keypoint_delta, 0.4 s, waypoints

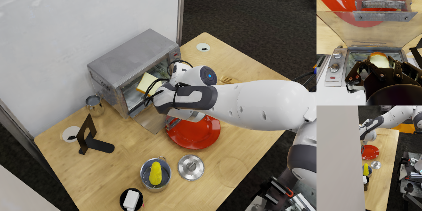R 1 753 658, -46 77 45, -70 0 -72, 70. Camera 902, 0 78 62, 100 0 0

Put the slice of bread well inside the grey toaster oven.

R455524547472502468528502524
